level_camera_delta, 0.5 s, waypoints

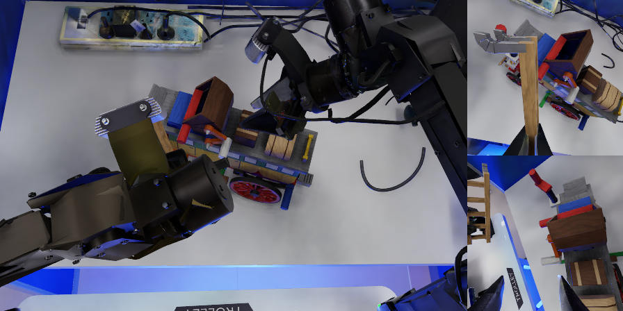R 61 554 292, -74 68 -3, 36 43 83, 48. L -50 565 216, 7 76 64, 93 -28 24, 8. Camera 856, 5 92 38, 100 -6 0

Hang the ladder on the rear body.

R490488459481497511499 L548496467507518493492
